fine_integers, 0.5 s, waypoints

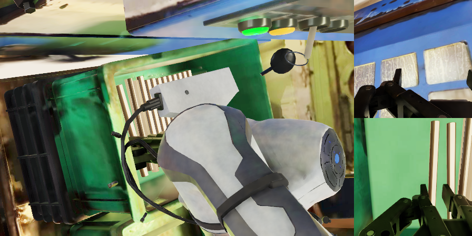R 485 -424 123, 9 8 -99, 51 -86 -2, 26. L 352 264 409, 49 -2 -87, 0 100 -3, 88. Camera 292 91 817, 28 -63 -73, 16 -71 68
48544,-42388,12333,-29779,-8083,-1611,2598,35187,26404,40885,-147,26250,-368,8774

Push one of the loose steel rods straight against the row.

49199,-43606,11373,-29966,-8285,-1403,2630,35185,26404,40886,-147,26250,-369,8840
